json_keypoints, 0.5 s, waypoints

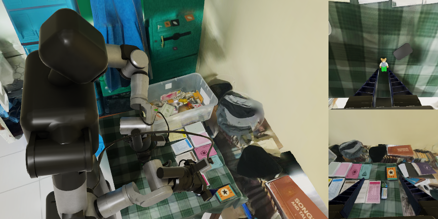R 448 -218 118, 82 13 -56, 15 -99 -1, 103. L 211 -18 19, 6 1 -100, 9 -100 0, 29. Camera 147 -614 1123, 17 61 -78, 96 -27 0
{"right": {"points": [349.5, -233.5, 185.1, 438.3, -156.6, 118.8, 457.0, -278.6, 117.1]}, "left": {"points": [203.8, -18.4, 139.1, 213.2, -41.9, 19.3, 209.0, 6.5, 19.3]}}

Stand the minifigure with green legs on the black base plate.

{"left": {"points": [271.6, -12.3, 130.6, 223.2, -41.8, 22.1, 218.2, 6.4, 22.1]}}
